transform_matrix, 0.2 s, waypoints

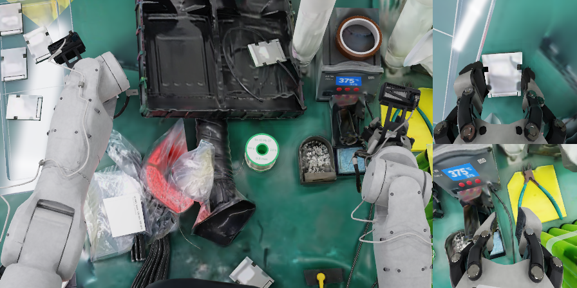R 548 -320 98, 68 -10 -73, -14 -99 0, 30. L 589 289 12, 25 20 -95, 61 -79 0, 55. Camera 180 -13 1294, 24 2 -97, 10 -99 0
right matrix: 0.723 -0.142 0.676 0.548 -0.102 -0.990 -0.099 -0.320 0.684 0.003 -0.730 0.098; gripper: 0.030
left matrix: 0.748 0.614 0.252 0.589 0.580 -0.789 0.202 0.289 0.323 -0.005 -0.946 0.012; gripper: 0.055

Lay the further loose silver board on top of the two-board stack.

right matrix: 0.722 -0.141 0.677 0.548 -0.101 -0.990 -0.098 -0.320 0.684 0.002 -0.729 0.098; gripper: 0.031
left matrix: 0.748 0.614 0.253 0.587 0.578 -0.790 0.205 0.289 0.326 -0.008 -0.945 0.014; gripper: 0.050
